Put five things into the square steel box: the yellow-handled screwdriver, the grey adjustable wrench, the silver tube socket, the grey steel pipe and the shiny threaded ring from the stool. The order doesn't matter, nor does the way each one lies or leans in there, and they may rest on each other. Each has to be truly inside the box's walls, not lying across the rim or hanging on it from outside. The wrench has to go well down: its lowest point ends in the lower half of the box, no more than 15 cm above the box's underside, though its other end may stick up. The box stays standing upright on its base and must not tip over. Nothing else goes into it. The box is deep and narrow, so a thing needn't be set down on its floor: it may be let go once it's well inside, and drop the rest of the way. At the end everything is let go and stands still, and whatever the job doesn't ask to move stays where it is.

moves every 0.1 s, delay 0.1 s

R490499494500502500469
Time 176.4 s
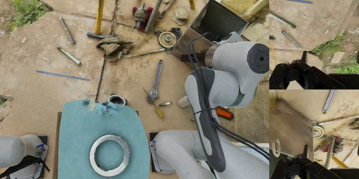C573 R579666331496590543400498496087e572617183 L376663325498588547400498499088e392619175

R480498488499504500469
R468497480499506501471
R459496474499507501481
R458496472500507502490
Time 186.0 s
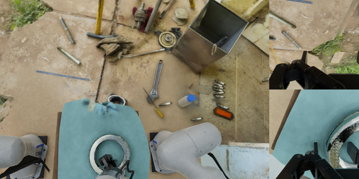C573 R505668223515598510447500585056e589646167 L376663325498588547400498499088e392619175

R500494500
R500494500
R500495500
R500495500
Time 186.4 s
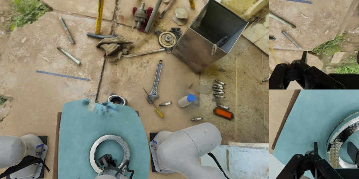C573 R505667223515598509447500585056e589646168 L376663325498588547400498499088e392619175

R501495500
R501496501
R502497501
R502498501
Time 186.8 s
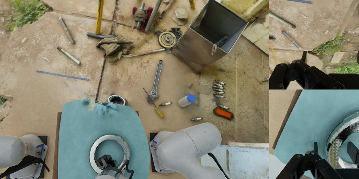C573 R504666223514599509447500585056e589645168 L376663325498588547400498499088e392619175

R502499501
R503500501
R502500501
R502500501
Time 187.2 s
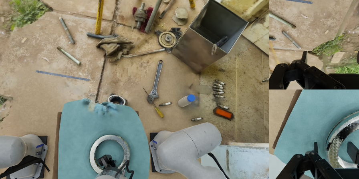C573 R504666223514599509447500585056e589645168 L376663325498588547400498499088e392619175

hold
hold
hold
hold
R501500499501500500460
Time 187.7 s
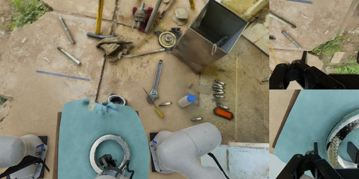C573 R505666223515598509447500585056e589645168 L376663325498588547400498499088e392619175

R501500499501500500460
R501500499501500500460
R501501500501500500460
R501501500500500500465
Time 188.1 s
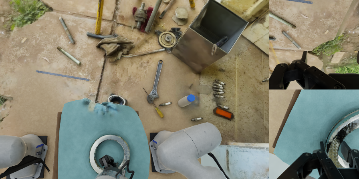C573 R505666223515598509447500585030e589645168 L376663325498588547400498499088e392619175

R500501500501500500474
R499501502501500501477
R499501502501500501477
R499501502501500501477
R499501502
R499501502
R499501502
R499501502
R500494502
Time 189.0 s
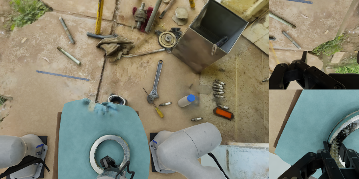C573 R505666223515598510447500585023e589645168 L376663325498588547400498499088e392619175

R500486502
R500477502
R500468502
R500463502
R499461501
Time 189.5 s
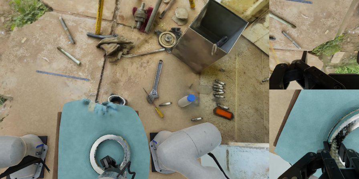C573 R506665223515598511447499585023e589645168 L376663325498588547400498499088e392619175

R498465501
R496467501
R496470501
R496472501
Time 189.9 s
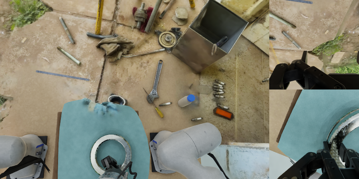C573 R506662223516598510448500585023e588644168 L376663325498588547400498499088e392619175

R496473502
R496473502
R496476501
R496481500
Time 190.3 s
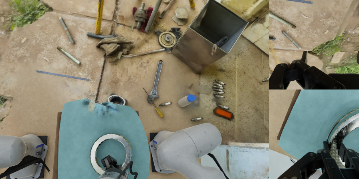C573 R506659223515598510448500585023e588642169 L376663325498588547400498499088e392619175

R496489498
R497496497
R499501498
R500503499
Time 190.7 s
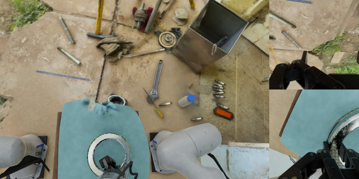C573 R505654223514599509447500585023e587639170 L376663325498588547400498499088e392619175

R500504499
R500504500
R500504500
R500503500
R500503500
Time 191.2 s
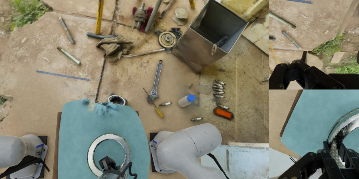C573 R505655223515598509447500585023e587639170 L376663325498588547400498499088e392619175

R501502500
hold
hold
R500502501
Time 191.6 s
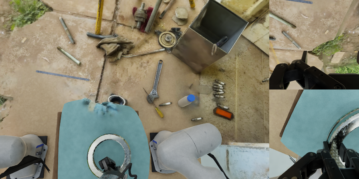C573 R505655223515598510447499585023e587639170 L376663325498588547400498499088e392619175

R500502501
R500502501
hold
hold
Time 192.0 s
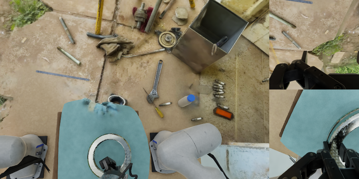C573 R505655223515598510447499585023e587640169 L376663325498588547400498499088e392619175

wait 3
R505491506501504500490
R512483512502508500490
R527470522504515501490
R539460530505520501490
